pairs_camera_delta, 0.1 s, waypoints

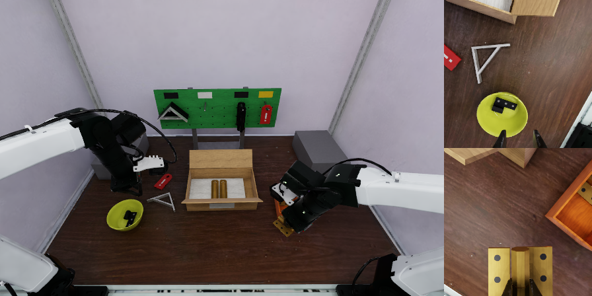R 200 224 621, -20 61 77, 82 -33 47, 15. L -243 122 602, 16 71 68, 33 61 -72, 24. Camera 664, 0 -77 -63

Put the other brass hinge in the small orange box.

R: position x=+21 y=-46 z=+31 rotation rx=+0.7 ry=+14.9 rz=+10.2 grip=-15 | L: position x=+0 y=+0 z=+0 rotation rx=+0.4 ry=-0.3 rz=+0.0 grip=+1
